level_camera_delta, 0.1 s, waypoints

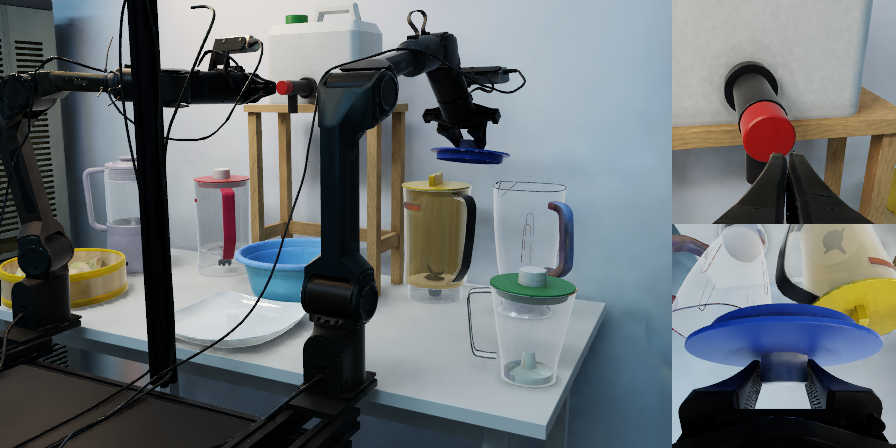R 252 89 1295, 40 74 55, -81 0 59, 38. L -129 -15 1343, 66 0 75, 75 0 -66, 0. Camera 421, 0 18 98, 100 1 0

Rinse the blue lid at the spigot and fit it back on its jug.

R540510500497502501462 L500501500500500500500
